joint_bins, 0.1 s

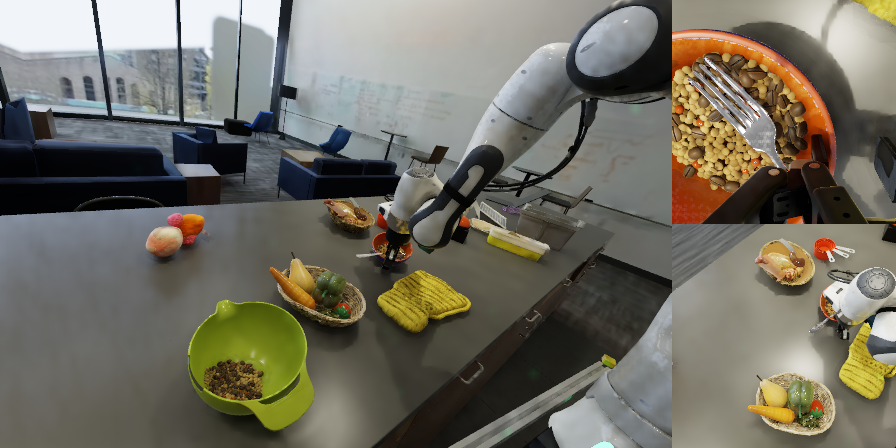R joints 16 29 -14 -130 -28 169 -16, 567 8 33, 22 -19 -96, -71 64 -29, 36. Camera 25 572 476, 77 -47 -42, -43 -88 21

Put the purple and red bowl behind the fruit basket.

128 128 128 128 128 128 128 0
